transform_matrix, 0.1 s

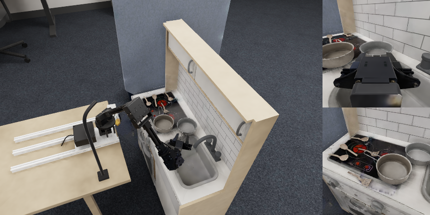R 312 -182 44, 61 79 -11, 79 -61 -1, 42. Camera 11 -735 864, 24 67 -71, 94 -34 0
matrix: 0.070 0.792 0.606 0.312 0.079 -0.610 0.788 -0.182 0.994 -0.007 -0.106 0.044; gripper: 0.042

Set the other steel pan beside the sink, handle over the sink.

matrix: 0.103 0.803 0.586 0.310 0.150 -0.595 0.789 -0.174 0.983 0.007 -0.182 0.054; gripper: 0.043
